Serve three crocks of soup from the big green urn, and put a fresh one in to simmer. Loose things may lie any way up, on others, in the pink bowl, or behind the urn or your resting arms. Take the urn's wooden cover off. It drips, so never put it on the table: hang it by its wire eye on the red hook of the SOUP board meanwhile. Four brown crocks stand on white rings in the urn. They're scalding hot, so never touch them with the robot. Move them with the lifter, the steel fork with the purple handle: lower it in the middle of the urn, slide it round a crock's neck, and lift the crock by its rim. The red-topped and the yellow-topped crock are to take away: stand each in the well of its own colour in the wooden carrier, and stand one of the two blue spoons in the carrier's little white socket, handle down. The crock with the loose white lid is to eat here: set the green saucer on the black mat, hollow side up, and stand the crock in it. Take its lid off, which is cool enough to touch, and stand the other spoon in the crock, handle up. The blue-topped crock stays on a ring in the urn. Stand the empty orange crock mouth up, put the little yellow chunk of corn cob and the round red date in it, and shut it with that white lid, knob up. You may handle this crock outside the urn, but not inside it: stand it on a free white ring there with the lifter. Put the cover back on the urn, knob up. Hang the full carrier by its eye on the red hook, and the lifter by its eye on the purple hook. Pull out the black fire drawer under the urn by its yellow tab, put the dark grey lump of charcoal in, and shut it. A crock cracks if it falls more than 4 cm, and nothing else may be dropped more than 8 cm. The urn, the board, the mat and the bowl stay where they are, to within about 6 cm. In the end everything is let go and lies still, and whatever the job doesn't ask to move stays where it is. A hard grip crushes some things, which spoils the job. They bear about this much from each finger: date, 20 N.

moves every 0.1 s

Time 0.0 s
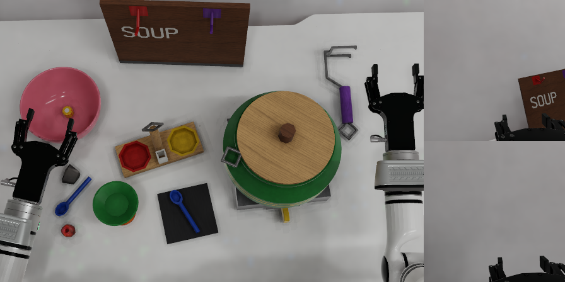C571 R576715355501488599600493498062e570676254 L432720336522493597597516480062e427677241

L502500501500501502500e500500501
L507499504500504506500e498499502
L514499509501509513500e496498504
L520498513502513520500e496497505
L526498515504517526500e496498504
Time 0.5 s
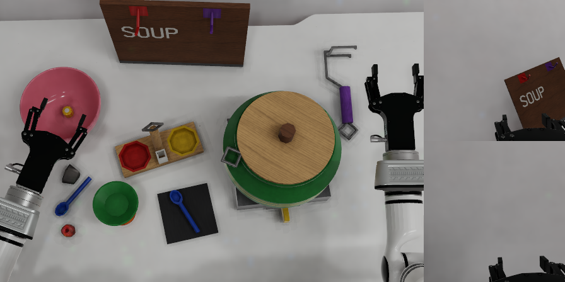C571 R576715355501488599600493498062e570676254 L439720339537498593586537466062e425676243

L530498516506520530500e493495508
L533498517508522535500e491493510
L533497517511524539500e492494507
L536499515514525543500e491492510
L535498515518526544500e490490513
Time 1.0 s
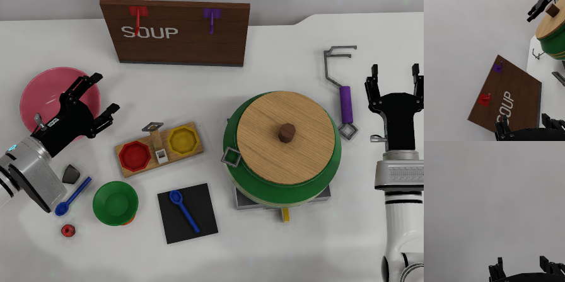C571 R576715355501488599600493498062e570676254 L457720347566522572523585453062e421672249

L537494513522528544500e490487517
L537492511525528544500e489486517
L540489509529529542500e490485516
L543488504531530539500e491484518
L546485498532531535500e492484517
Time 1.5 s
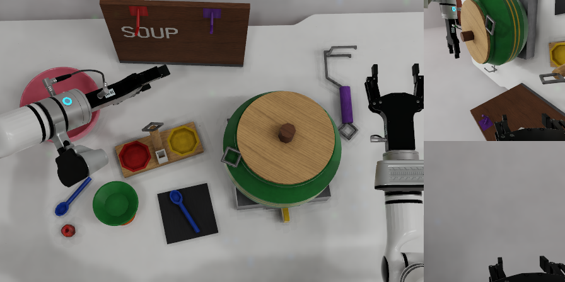C571 R576715355501488599600493498062e570676254 L478717351571548551440580509062e416665256

L549484490532531531500e492484516
L550485483531530527500e492484514
L550486474530530522500e493484513
L547488468527529518500e494484512
L542491463524526514500e495485511
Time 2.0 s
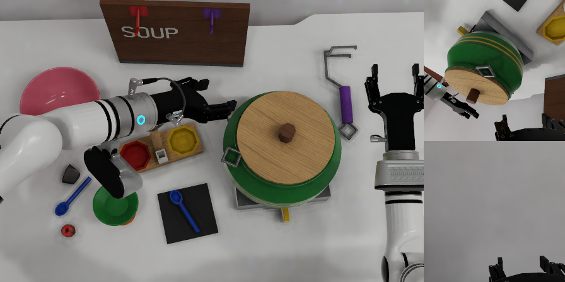C571 R576715355501488599600493498062e570676254 L504711339573556540439528574062e412657263

L536492461521524510500e495487509
L529494462517521508500e496489507
L522496467513517506500e498491506
L516497474510513503500e498493505
L508498486506507502500e499495503
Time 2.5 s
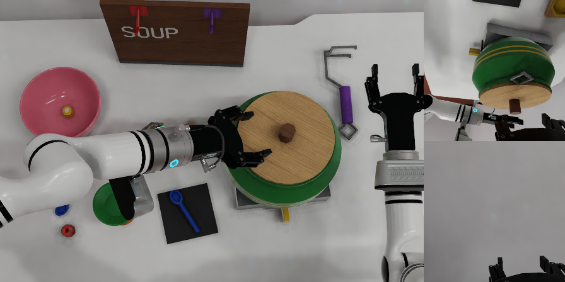C571 R576715355501488599600493498062e570676254 L517709322577556530463501593062e410653266

L503499495e500498502
hold
hold
hold
hold
L508506503500500500479
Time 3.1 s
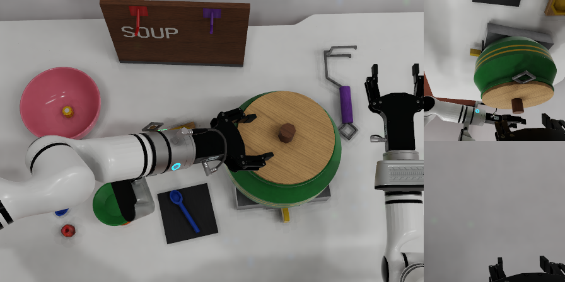C571 R576715355501488599600493498062e570676254 L518709322577556530464500593058e411653267

L517512507500500500479
L524516507499501499487
L527517507
L517510504
L514506503
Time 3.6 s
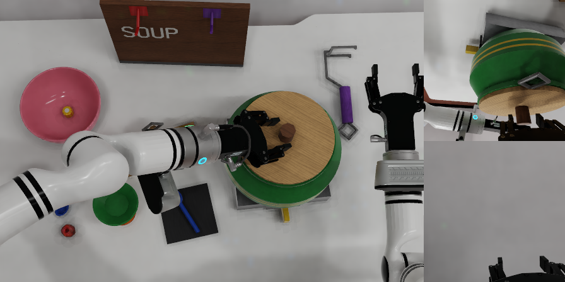C571 R576715355501488599600493498062e570676254 L527716325578556529465500594042e421657270

L514508506
L513506504
L508503502
L504501501500499500489
L502500500500499500490
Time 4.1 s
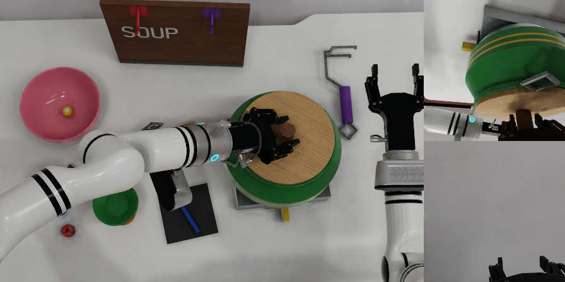C571 R576715355501488599600493498062e570676254 L531718327578556529464501593035e425658271

L501499499501501500493
hold
hold
L499501501
hold
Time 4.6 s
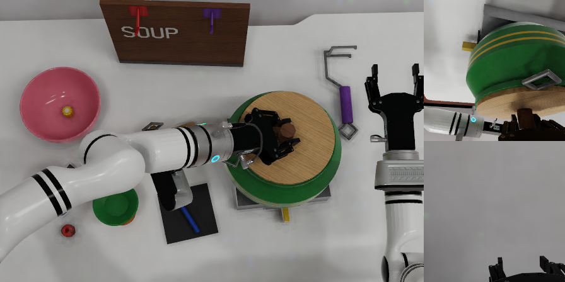C571 R576715355501488599600493498062e570676254 L531718327578556529465500594031e425658271

L499501500500500500468
L500500500500500500468
L500500500500500500477
L500500500500500500476
L500500500500500500476
L500493500
L500485500
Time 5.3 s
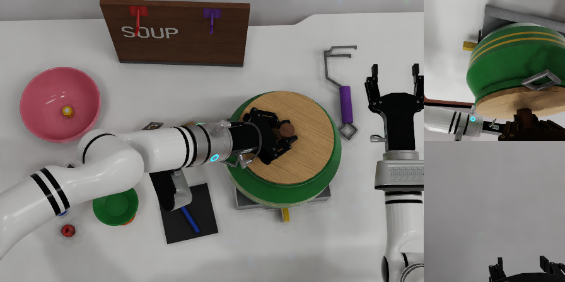C571 R576715355501488599600493498062e570676254 L531717327577556529464501593024e425657271

L501480500
L501480500
L501488500
L501494500
L501498500
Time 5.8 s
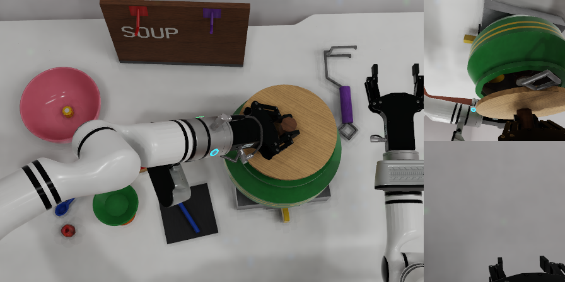C571 R576715355501488599600493498062e570676254 L531711327577556529464500593024e423654273

L502498500
L502498500
L502498499
L501498499
L501498500
hold
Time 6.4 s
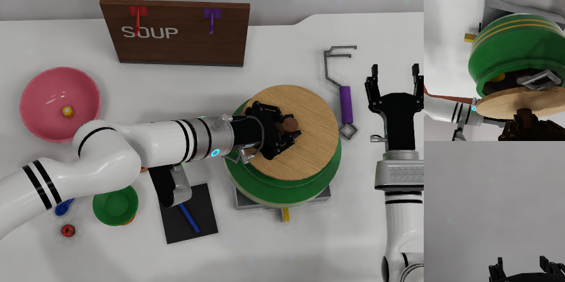C571 R576715355501488599600493498062e570676254 L531711327578556529465500594024e423653273

hold
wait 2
L496496502502503503490
L493491503504506506490
L489485506507509508490
L487482507508511510490
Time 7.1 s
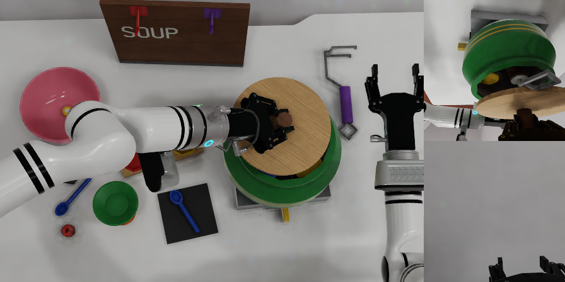C571 R576715355501488599600493498062e570676254 L528707328575561525475490596024e422648277

L483483509508511511490
L481485510509512512490
L479488511509511512490
L479489512508511511490
L477493512508512511490
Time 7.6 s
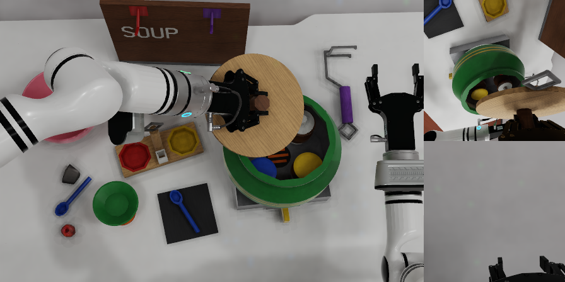C571 R576715355501488599600493498062e570676254 L517701333565573520501472596024e422636282

L477494512508511511490
L477496512508511512490
L477497512509511512490
L477499512508511511490
L475501512508512512490
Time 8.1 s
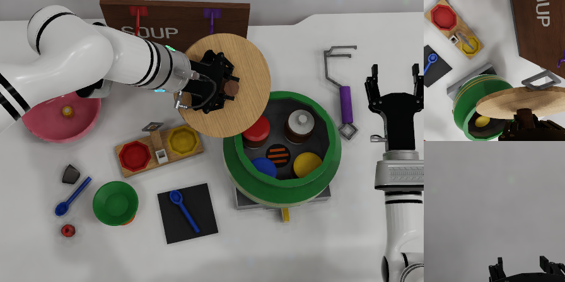C571 R576715355501488599600493498062e570676254 L505699339553583520529461587024e424628285

L475503512508511512490
L476504511508511512490
L476506511508511512490
L476507512509512512490
L476509511509512512490
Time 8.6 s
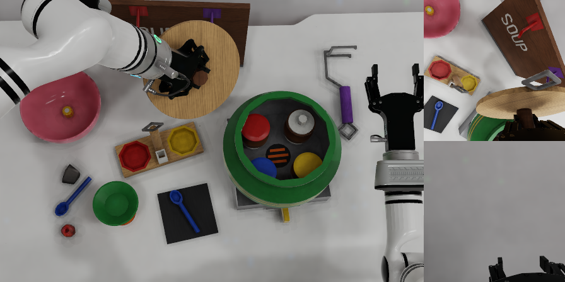C571 R576715355501488599600493498062e570676254 L493702345539589523556457571024e426624286

L476510511508511512490
L478511510508511512490
L478512510508511512490
L480514510509512511490
L481515509509512511490
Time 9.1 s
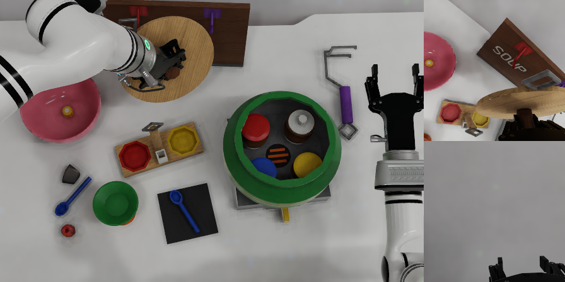C571 R576715355501488599600493498062e570676254 L482708350525592531578462550024e426624286

L481518507508512512490
L482519508508512512490
L485521506508512512490
L485522505508512512490
L487523504508512511490
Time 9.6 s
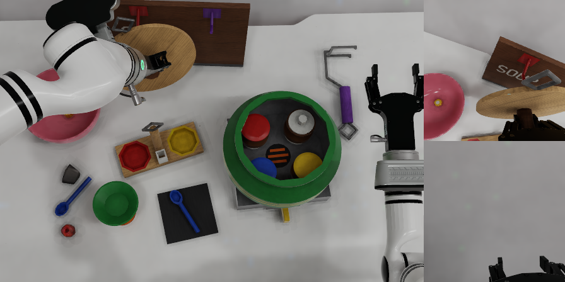C571 R576715355501488599600493498062e570676254 L473717355512590541593475526024e426627286

L488524504509512511490
L491525502508512511490
L493522501507511510490
L496516501505508507490
L497514500503506506490
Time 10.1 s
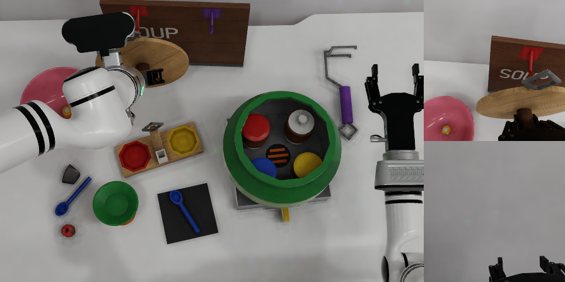C571 R576715355501488599600493498062e570676254 L469727357506586550599490506024e427632285

L497513500503505505490
L496512499503504505490
L497510499503504504490
L499509499502504503490
L498509499502503503490
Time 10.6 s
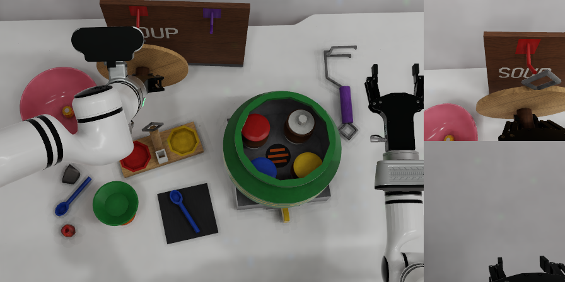C571 R576715355501488599600493498062e570676254 L468731357504584555600497499024e428635284

L497509499502503504490e500514496
L497508499501503503490e499513495
L497505498
L498502500
hold
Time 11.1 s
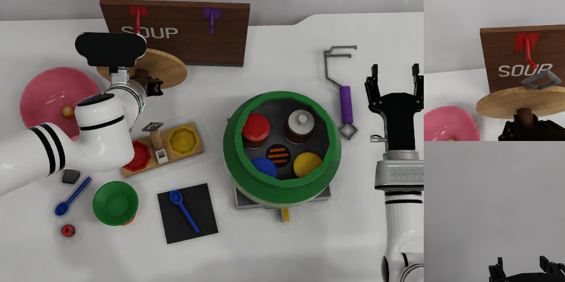C571 R576715355501488599600493498062e570676254 L467733357503583556600500495024e428638283

hold
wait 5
L499501502
L500502505
L501501507
L503500506
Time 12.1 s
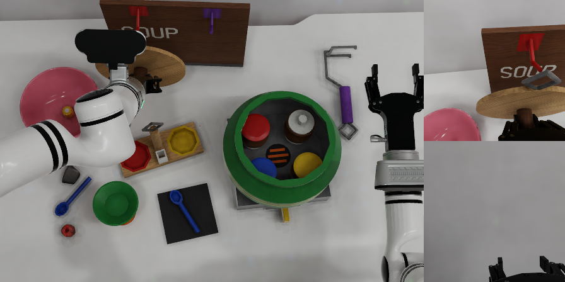C571 R576715355501488599600493498062e570676254 L467734359502583555600500496024e429639283

L503500506
L503501506
L503500506
L503500506
L503501507
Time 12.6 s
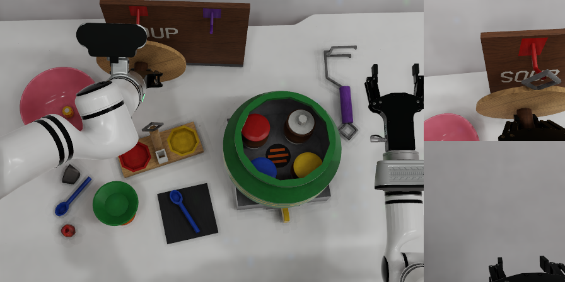C571 R576715355501488599600493498062e570676254 L467735362502583555600500496024e431639284

L503501505
L503501505
L503502506
L503502507
L503502506
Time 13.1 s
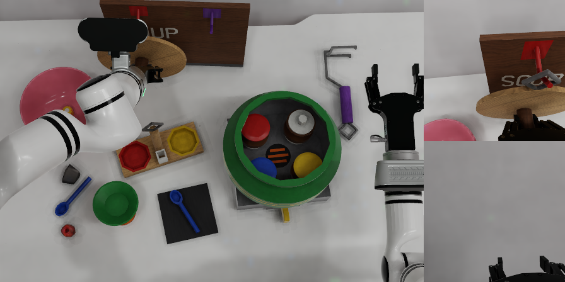C571 R576715355501488599600493498062e570676254 L467736365502583555600500496024e434641284

L503502505
L503503504
L503504504
L503503504
L503503503
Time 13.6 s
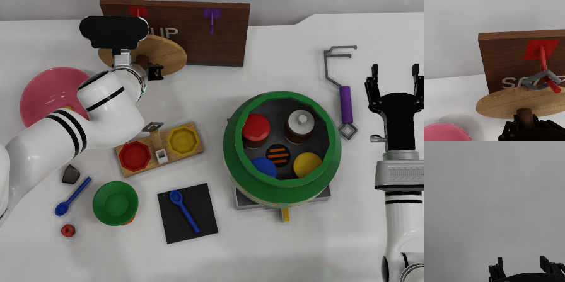C571 R576715355501488599600493498062e570676254 L467738367502583555600500496024e437642284

L503503502
L503502501
hold
hold
hold
L501499500500500500514
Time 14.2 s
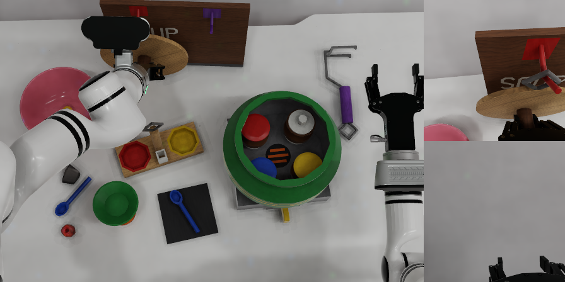C571 R576715355501488599600493498062e570676254 L467739367502583556600500496024e438643283

L501499500500500500514
L501499501500500500512
L500500500
L499494496
L499489492
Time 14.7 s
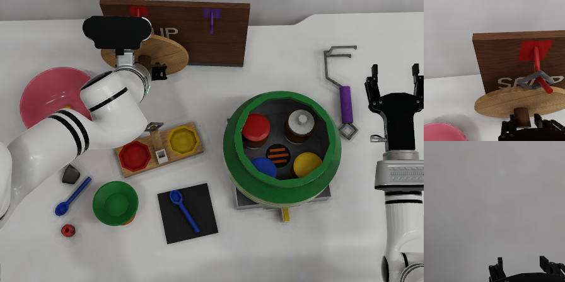C571 R576715355501488599600493498062e570676254 L469737366503583555600499496036e436641283

L490482489501501500500
L482478487502501500500
L471479490504501499500
L465483492505502498500
L468488494503501499500
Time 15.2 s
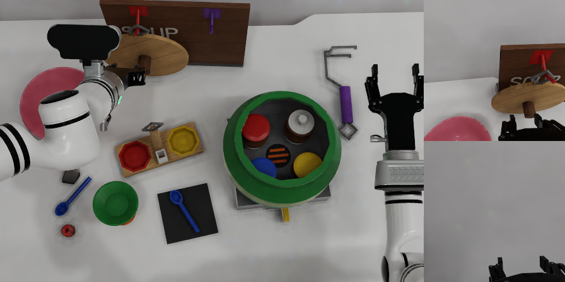C571 R576715355501488599600493498062e570676254 L459728360507580560600496493036e418635280

L468490495503501498500
L467488496505502496500e461496478
L462490496505501497500
L477495497
L483495497502501498500
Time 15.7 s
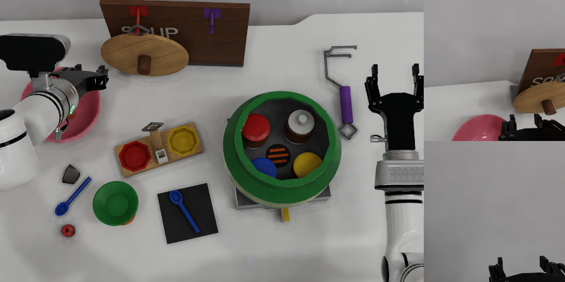C571 R576715355501488599600493498062e570676254 L447723358513575565599492490036e404633272

L484493497502502497500
L477495498502501499500
L483496498502501499500
L487497497
L490497498501500499500
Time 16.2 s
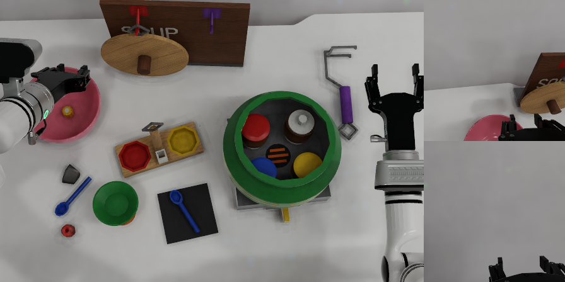C571 R576715355501488599600493498062e570676254 L439721357516573567599490488036e398631266

L492497499
L492498499501501499500
L492498499
L489499498501500500500
L490499499
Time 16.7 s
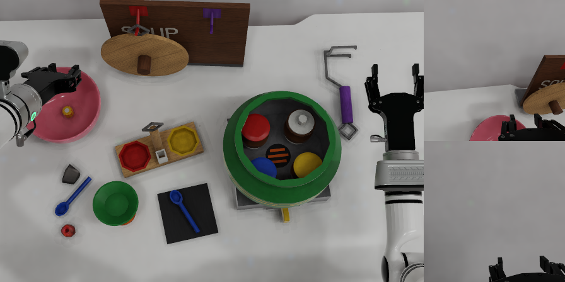C571 R576715355501488599600493498062e570676254 L436719356518571568598488486036e395630264

L495499499
hold
hold
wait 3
R497498501500499499500e500500500
R490494504501496495500e500499502
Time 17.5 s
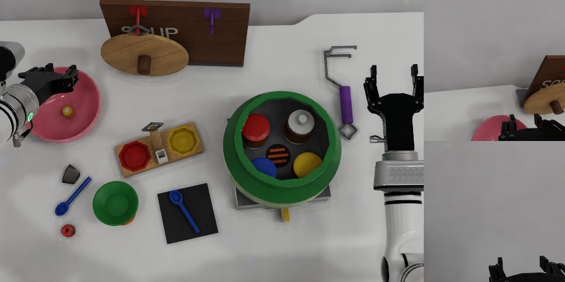C571 R575715355499488599600491500062e571676255 L435719356518571568598488486036e395630263

R479485510504492489500e497500502
R467479513506488483500e495500502
R453476513507484477500e497498505
R442474511509481473500e499496508
R433471507513478469500e499496509
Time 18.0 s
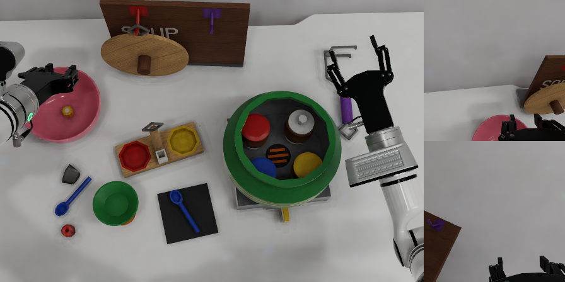C571 R552704360467481592585452521062e570674257 L435719356518571568598488486036e395630263

R423472501516475465500e498495510
R416475492520473462500e497495510
R413482482524471460500e496495510
R412491471527469459500e496494511
R416498461531467458500e496494510
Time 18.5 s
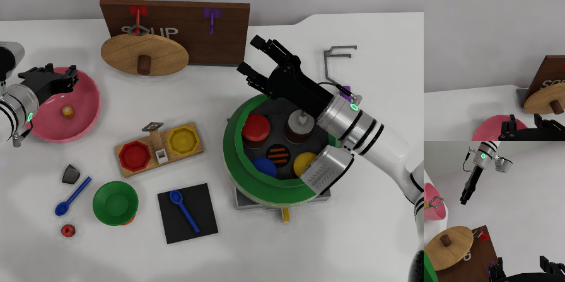C571 R508696349415493553517402514062e568671264 L435719356518571568598488486036e395630263

R423508452536465458500e496493511
R434519445540463459500e496491513
R448526443542461461500e496490514
R462533443544459464500e496490514
R477537448546457467500e495489514
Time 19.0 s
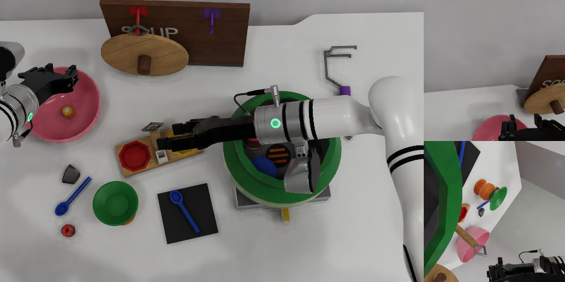C571 R480709319409541497472433431062e566666270 L435719356518571568598488486036e395630263

R491539455546455469500e494488514
R501537463545453471500e494488514
R509533473544452474500e494487514
R514528483543451477500e494488512
R516522491541451479500e494488511
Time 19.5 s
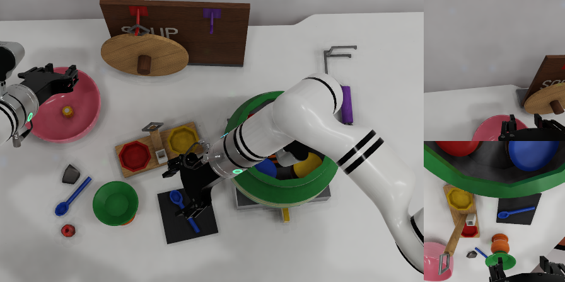C571 R484728302450586487540510409062e563660276 L435719356518571568598488486036e395630263

R515516496538451480500e494488511
R512510500535452482500e493488511
R509504503532454484500e494488509
R506500503529456486500e495489508
R503498502526459487500e495489508
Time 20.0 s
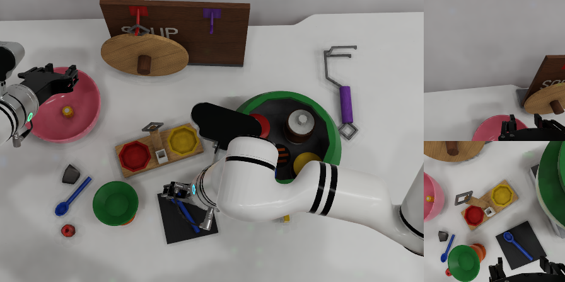C571 R489732301478596514596524486062e560655281 L435719356518571568598488486036e395630263

R500496501523463489500e495490507
R498494500519466490500e495491506
R497495498516471491500e495492505
R497495497513476493500e496493504
R497496496510480495500e498494503
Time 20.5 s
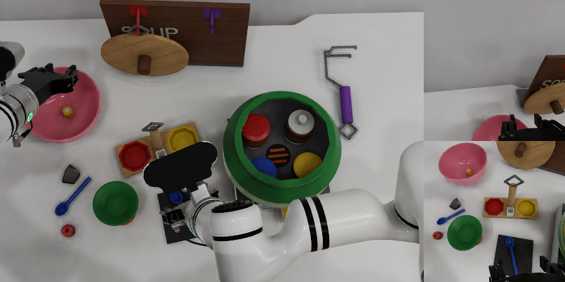C571 R488730300479593532590505544062e557651284 L435719356518571568598488486036e395630263

R499497498507486496500e499496502
R499498499504492498500e499498501
R499498501502497500500e500499501
R500499501
hold
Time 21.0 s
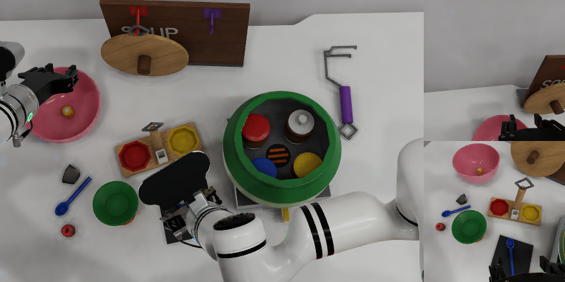C571 R488730299478591534585500553062e557650284 L435719356518571568598488486036e395630263

hold
hold
R499511501498500498460
R499522502496500497460
R498515500497500498469
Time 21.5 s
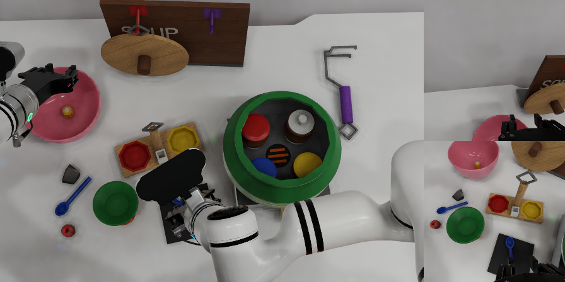C571 R488735300480593532585500553026e555651284 L435719356518571568598489486036e395630263

R498513499497501499488
R498516500496500498500
R498516500496500498500e491496502
R497512500497500499500e492495503
R497508501
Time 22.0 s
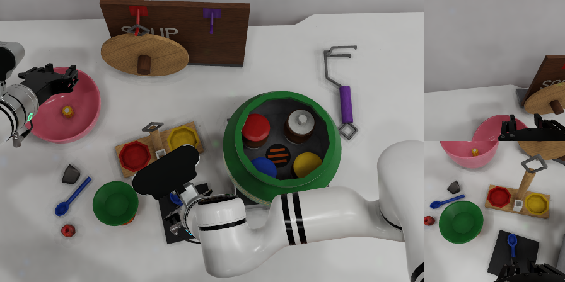C571 R487742301483595527585500553019e552651284 L435719356518571568598489486036e395630263

R499505500499500499500
R499505499
R498506500498500499500
R498507500e493495502
R498507500498500500500e493494503
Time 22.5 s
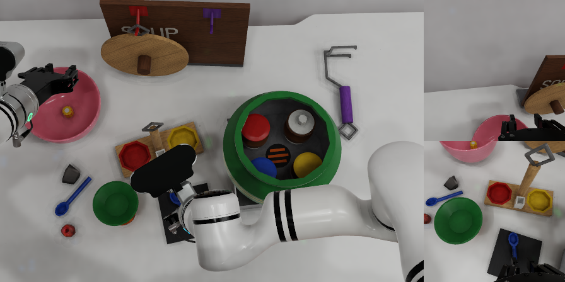C571 R487745301485596524585500553019e550650283 L435719356518571568598489486036e395630263

R499504500
hold
hold
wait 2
R499503501
R499506502
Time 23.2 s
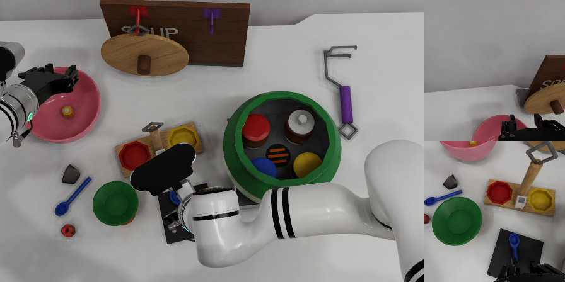C571 R487747301485596524585500553019e550650284 L435719356518571568598489486036e395630263

R499507501
R499507501
R499508501
R499508501e495499500
R499508500e495499500
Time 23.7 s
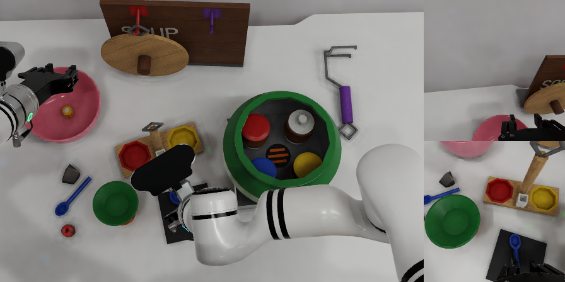C571 R487750302485596524585500553019e548651283 L435719356518571568598489486036e395630263

R497506502
R498507501
R498507500
R499507500
R499507501
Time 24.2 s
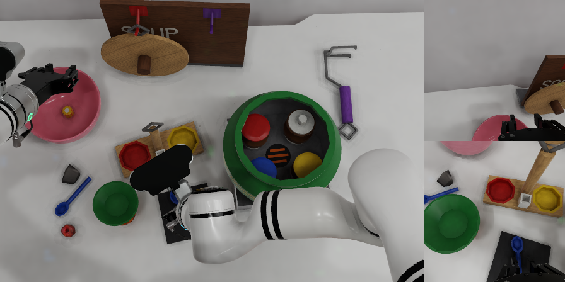C571 R486754303485596524585500553019e547652282 L435719356518571568598489486036e395630263

R499507501
R499508500
R499508500
R499508500
R499505500
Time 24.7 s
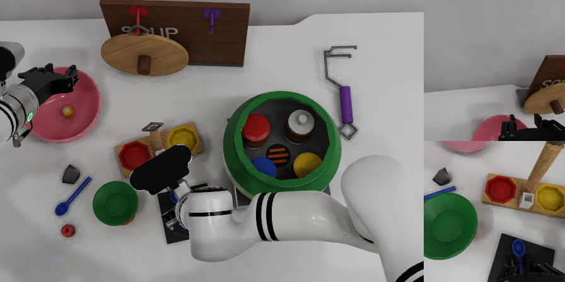C571 R485757304485596524585500553019e545653281 L435719356518571568598489486036e395630263

R499504499
R499503499
R499503499
R500504500
R500503499
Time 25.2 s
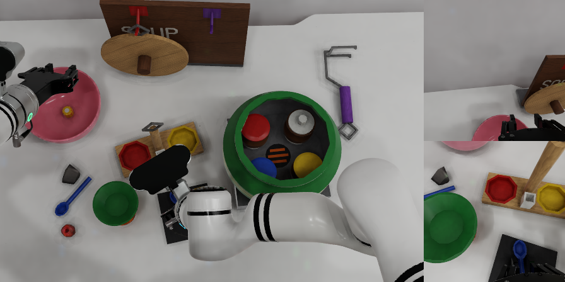C571 R485758304485596524585500553019e544654280 L435719356518571568598489486036e395630263

R500501498
R500501499
hold
R501501499500500500491
R501500499500500500492
R500500499500500500495
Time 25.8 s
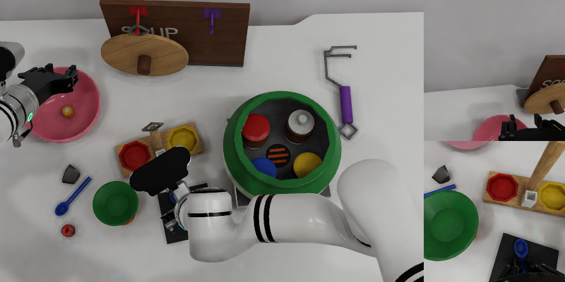C571 R485759304484596524585501553011e544654280 L435719356518571568598489486036e395630263

hold
hold
hold
R500500500501500500489
R500500500500500500489
R500500499500500500493
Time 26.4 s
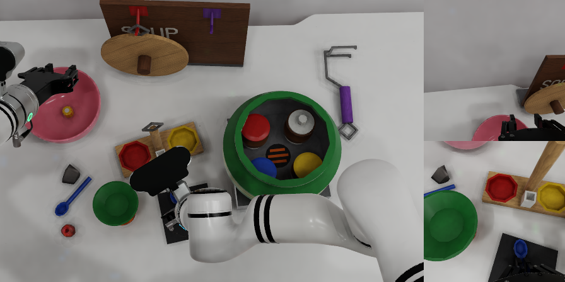C571 R485759304485596524585500553007e545654280 L435719356518571568598489486036e395630263

R500500500500501500494
R500500500500500500494
R500495500
R500489500
R500480502
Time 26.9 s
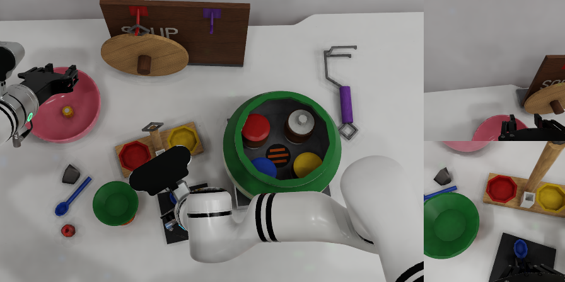C571 R485756303485596524585501553007e545653281 L435719356518571568598489486036e395630263

R500474502
R500477503
R501483503
R501491502
R500497501
